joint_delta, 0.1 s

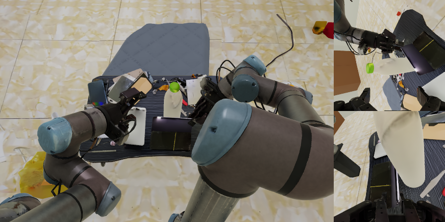R joints 71 -69 110 -98 -62 72, 466 -122 67, -30 59 -75, 92 -1 -38, 26. L joints 55 -102 150 -192 -96 -85, 430 64 231, 61 -54 -57, -43 38 -82, 87. Camera 31 -25 967, 46 0 -89, 4 -100 2

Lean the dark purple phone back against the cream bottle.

R463477438600480466540 L500500500500500500501
